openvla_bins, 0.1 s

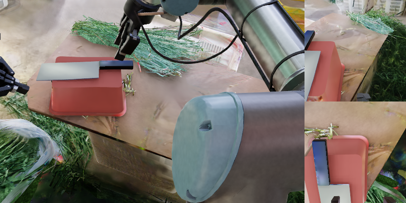R -86 -136 920, -43 62 65, 8 75 -66, 55. L -323 -31 886, 75 37 54, 10 75 -65, 0. Camera 847, 10 -66 -75

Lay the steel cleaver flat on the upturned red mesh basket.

128 128 128 128 128 128 159 128 128 128 128 128 128 1
